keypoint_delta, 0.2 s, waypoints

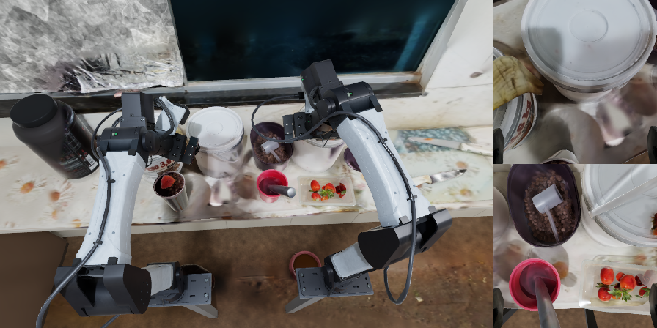R 155 550 451, -4 89 46, 100 0 9, 98. L -184 575 439, 23 77 59, 93 1 -37, 98. Camera 836, -1 84 54, 100 1 0

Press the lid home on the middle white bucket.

done
